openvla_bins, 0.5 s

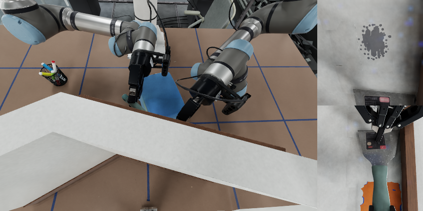R -77 -12 390, -12 90 -42, 5 -42 -91, 27. L 41 63 363, -66 74 -14, -10 -27 -96, 1. Camera 703, 5 -42 -91

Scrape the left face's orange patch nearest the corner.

105 121 130 128 128 128 0 105 122 130 128 128 128 3
